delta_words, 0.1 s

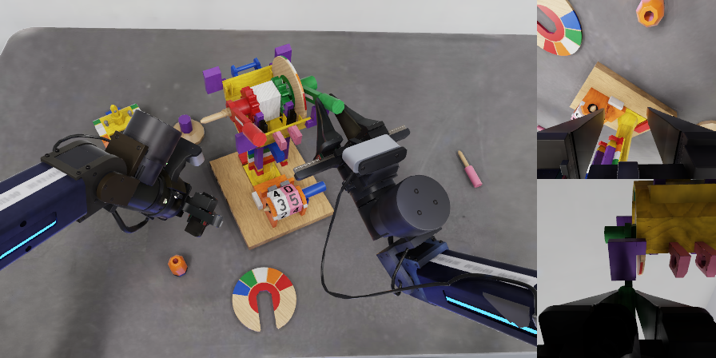R 89 419 367, -42 -24 88, -90 -1 -43, 18. L -97 585 284, 38 89 24, -83 21 52, 45. Camera 700, 2 86 51, 100 -2 0

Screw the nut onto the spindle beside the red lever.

R right 0 tipaway 0 close 18 L left 15 down 12 near 21 tipnear 7 ccw 5 tipleft 6 open 1
